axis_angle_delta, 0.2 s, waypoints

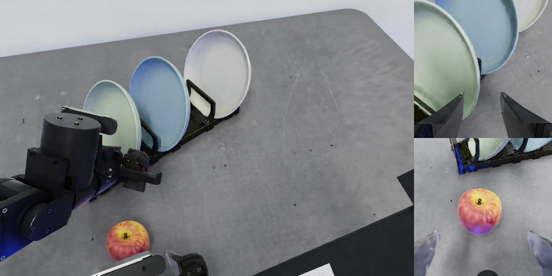R 172 72 96, 81 12 -57, 14 -99 -2, 90. L 346 61 148, 69 -40 -60, -51 -86 0, 37. Camera -35 19 617, 63 -15 -76, -24 -97 0

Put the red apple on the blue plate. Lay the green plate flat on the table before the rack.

right position: -0.2 0.4 -0.6; rotation: -1.00 -0.04 -0.01 1.4
left position: 0.0 0.1 0.0; rotation: 0.02 0.73 0.69 0.2; gripper: 3.6
